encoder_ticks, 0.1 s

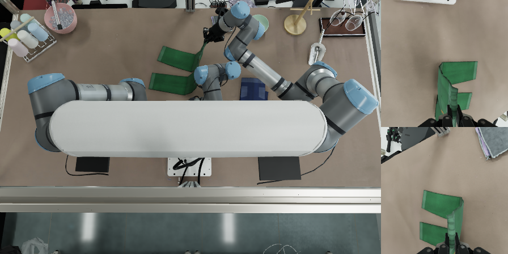R joints 54 -46 85 -67 138 75, 605 -101 260, 2 45 -89, -13 -88 -45, 12. L joints -19 -167 -83 -45 -82 -245, 390 -71 259, 27 41 -87, 13 88 45, 11. Camera -143 -22 1530, 20 1 -98, 0 -100 -1
2661,1519,3013,1291,3616,2898,12,1832,143,1106,1542,1117,-741,11

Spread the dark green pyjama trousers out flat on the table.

2649,1438,2975,1371,3608,2848,0,1865,82,1330,1366,1112,-799,0
